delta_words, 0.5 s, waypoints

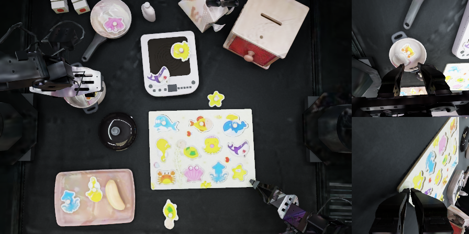R 230 653 -142, -63 67 39, -57 -74 37, 0. L -230 597 107, -2 100 2, 100 2 2, 35. Camera 677, 2 100 7, 100 -2 0

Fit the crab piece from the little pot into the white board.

R right 5 down 8 away 4 cw 1 tipright 2 L left 8 down 27 away 12 tipnear 1 cw 4 tipright 1 open 1
